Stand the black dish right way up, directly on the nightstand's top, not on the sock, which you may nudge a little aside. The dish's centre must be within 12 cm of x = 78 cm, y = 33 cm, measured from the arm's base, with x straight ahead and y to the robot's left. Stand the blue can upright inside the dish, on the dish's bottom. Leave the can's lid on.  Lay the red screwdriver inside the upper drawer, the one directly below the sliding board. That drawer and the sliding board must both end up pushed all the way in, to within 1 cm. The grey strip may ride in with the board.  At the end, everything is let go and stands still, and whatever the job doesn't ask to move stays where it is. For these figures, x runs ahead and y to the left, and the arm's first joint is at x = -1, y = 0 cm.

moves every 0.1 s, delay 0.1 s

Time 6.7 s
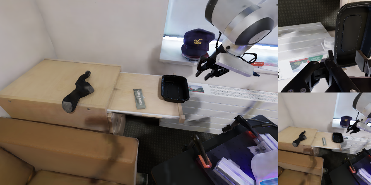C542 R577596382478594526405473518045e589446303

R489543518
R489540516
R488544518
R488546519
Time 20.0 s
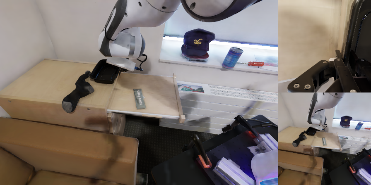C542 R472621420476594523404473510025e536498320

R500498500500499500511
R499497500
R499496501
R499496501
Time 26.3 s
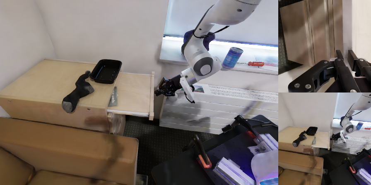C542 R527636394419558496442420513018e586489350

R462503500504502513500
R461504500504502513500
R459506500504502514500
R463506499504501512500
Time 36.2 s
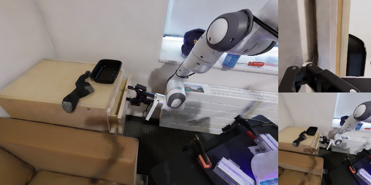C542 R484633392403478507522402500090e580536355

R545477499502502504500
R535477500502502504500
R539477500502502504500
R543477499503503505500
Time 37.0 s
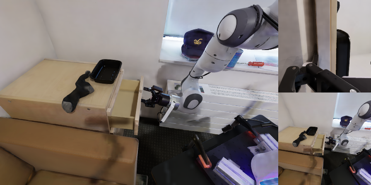C542 R506633390403478507522402501090e590533357

R541478499503502504500
R544479499503503504500
R535479500503503504500
R535489500502503504500
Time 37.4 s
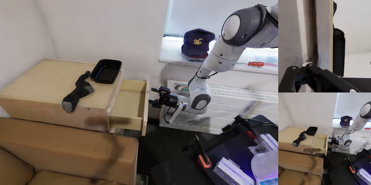C542 R516633389403479507522402501090e594532358

R534498500502503503500
R533507500503502502500
R531515500503502501500
R527519500503502500500
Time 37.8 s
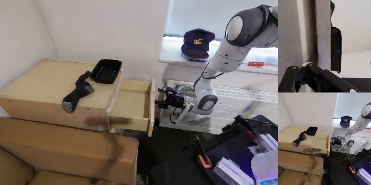C542 R525633389403479508522402501090e598532358

R523521498502502499500
R518522495
R514521492
R511519492502500499500
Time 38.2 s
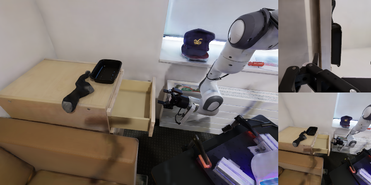C542 R533636390403480509520402500090e601534358

R508518492
R508515493502500498500
R508513493
R509511493
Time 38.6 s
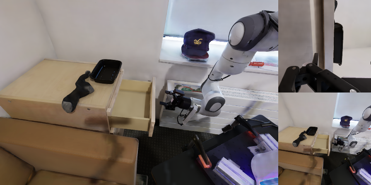C542 R536638390402481509519402500090e602535358

R509510493502500498500
R507509493
R504509493
R501508493
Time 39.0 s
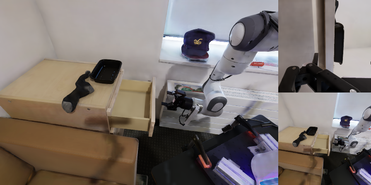C542 R538638389402482509518402500090e603535358

R500507493
R500507493
R500507493
R500507493
R500507493
R500507494
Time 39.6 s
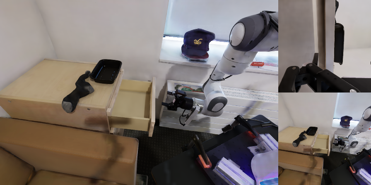C542 R538638389402483509517402500090e603535358

R499507496
R498506498
R498505499
R498503501
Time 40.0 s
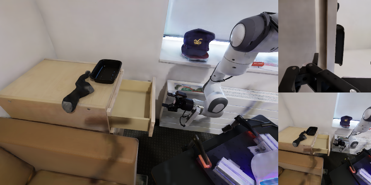C542 R539640387402482509518402499090e604535357

R499502502
R499501502
R499501502
R504492505500500496500
R510483508500501492500
R520467513499501485500
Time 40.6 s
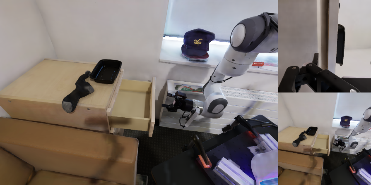C542 R539640387402483509517401498090e604534357

R528452516499502479500
R536440519499503474500
R538433518499503472500
R539432515499504471500
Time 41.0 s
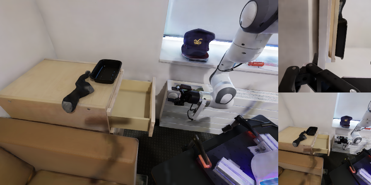C542 R547631394401499512501400496090e604517358

R538433512498505471500
R539437511499506472500
R541440511499507472500
R543443512500508473500
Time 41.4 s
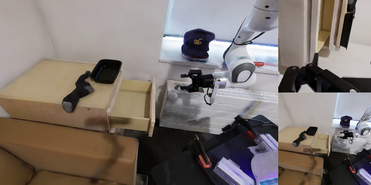C542 R561616400405526516472404494090e601488350

R544445513501508474500
R546447513503509476500
R546450514504509476500
R544455513504509479500
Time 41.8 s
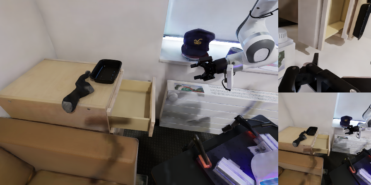C542 R576604406417551524446416492090e598469338

R540460512504509481500
R532466510503508485500
R531469509503508486500
R532471510504508486500
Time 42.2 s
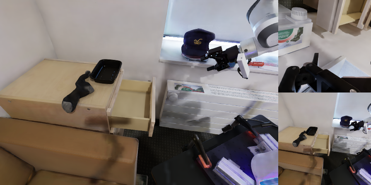C542 R590595411431565532429430490090e598458327

R530472510504508487500
R532471511505508486500
R533470512505507486500
R530471511505507487500
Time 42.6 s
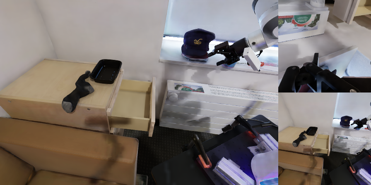C542 R602590415445573539418443492090e598454321

R531471511506507487500
R533471511506507486500
R530473510506506487500
R532473511507505486500
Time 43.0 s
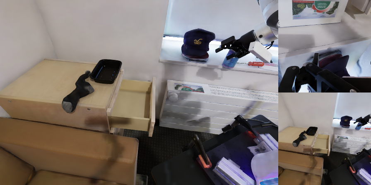C542 R614584419460579546410457494090e599451317

R534473512508505486500
R533475512507505487500
R535478513508506487500
R538481514508506486500
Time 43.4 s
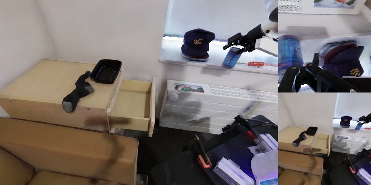C542 R626579422474581552404473496090e599450314

R537484514508506487500
R535488513508506488500
R532493512507505490500
R529497511506505491500
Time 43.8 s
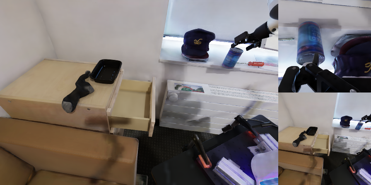C542 R637576424488581558401487498090e600450314

R525499511505505493500
R521499511504504494500
R515498511503504496500
R513497510503504497500
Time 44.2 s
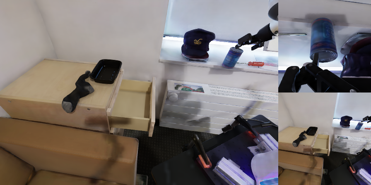C542 R644576425495579561400495499090e599451317

R512497510504504497500
R513497509504504497500
R513497508504504497500
R513497508504504498500
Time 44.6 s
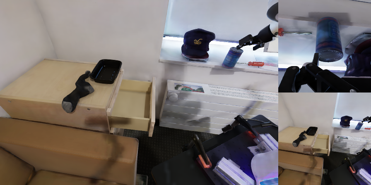C542 R647577426499579562400498500090e599452318

R511497508503503498500
R508496508503503499500
R505495508503503500500
R503494508503503500500
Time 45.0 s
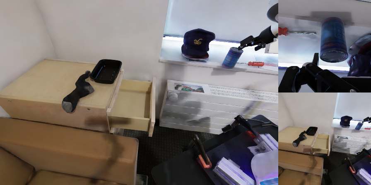C542 R649578426501578562400500500090e599453320

R502494508503503500500
R502494508503503500500
R502494508503503500500
R502495507502503501500
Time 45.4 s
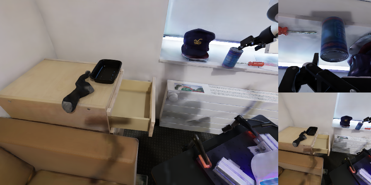C542 R649578426501578562400501500090e599453320

R502495507502503501500
R502495507502503501500
R502495507502503501500
R502495507502503501500
R502495507502503501500
R502495506502503501500
R501497505502503501500
R499499503
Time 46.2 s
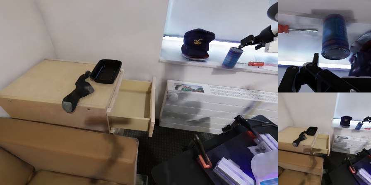C542 R650576427501577563400500502090e599453320

R498500501
hold
R498500501
R498499501
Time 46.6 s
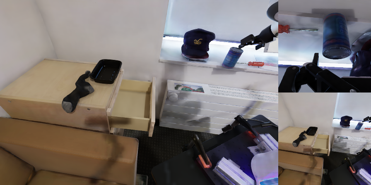C542 R650576427502577564400500503090e599454321

R498499501
R498499501
R498499500
R498499500
R498500500
R498500500
R499506507
R500513514
R502520522
R502527528
R501529528
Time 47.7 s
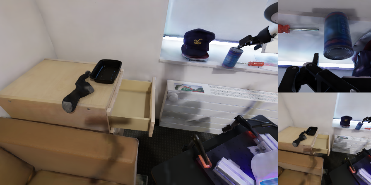C542 R651579430503577564400500504090e598456324

R501529526
R501527524
R501525522
R500523522
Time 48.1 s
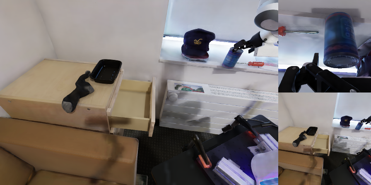C542 R651587437503577563400501504090e595463332

R500522521
R500522521
R500523521
R499522520
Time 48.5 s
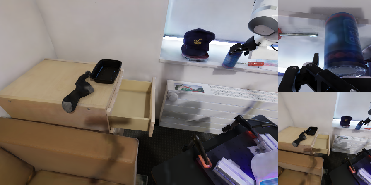C542 R652593441504577563400501504090e594469338

R499521519
R499515515
R499509511
R499504507501499502460
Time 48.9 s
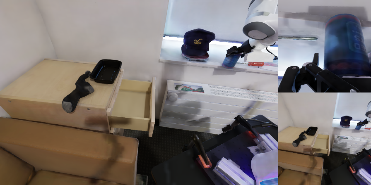C542 R652598445504578563400502504090e594474342

R498500505501499502460
R497499504501500503460
R497499503501500503460
R497500502501500503460
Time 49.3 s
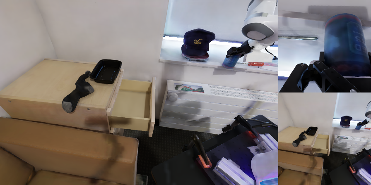C542 R652599446504578563400502503073e594475343

R497500502501500503460
R497500502501500503460
R497500502
R497500502
R497500502
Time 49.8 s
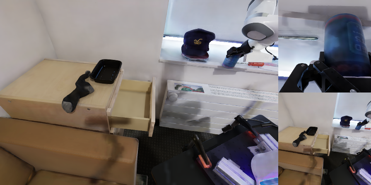C542 R652599446504577563400502504073e594475343

R497500501
R496491499
R496482498
R496469496
